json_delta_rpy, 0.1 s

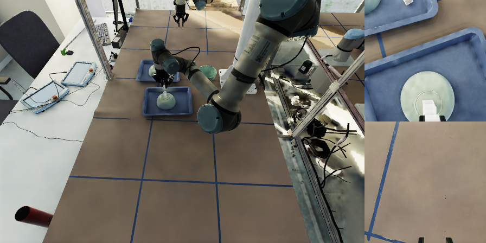R 449 -506 177, 0 0 -100, -97 -25 0, 30. L 526 234 159, -3 -10 -99, -96 28 0, 21. Camera 382 1126 999, 2 -59 -81, -100 -3 0

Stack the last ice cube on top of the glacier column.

{"left": {"grip": 0.00}}
